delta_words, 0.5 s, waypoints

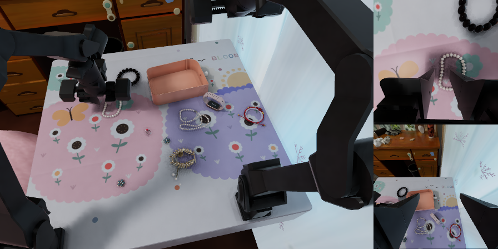R 86 282 496, -14 66 74, 98 1 19, 83. L -256 543 449, -6 98 19, 100 5 7, 28. Camera 563, 0 83 56, 100 0 0

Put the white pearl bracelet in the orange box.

L right 1 down 8 tipaway 0 close 1
